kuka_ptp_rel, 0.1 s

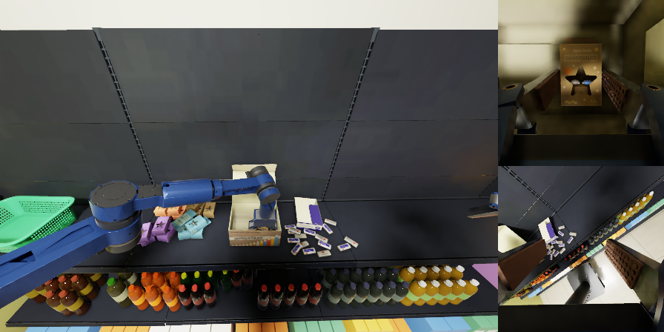R joints 98 -52 -153 -61 -146 -89, 246 -509 373, 55 -1 -83, -52 -78 -34, 75. L joints -2 110 -29 102 -67 112, 504 -59 29, 37 0 -93, -2 -100 -1, 56. Torso joints 328. Base. Camera 14 -2 668, 85 0 -53, 0 -100 0

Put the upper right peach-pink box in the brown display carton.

L: GRIP(56.3)
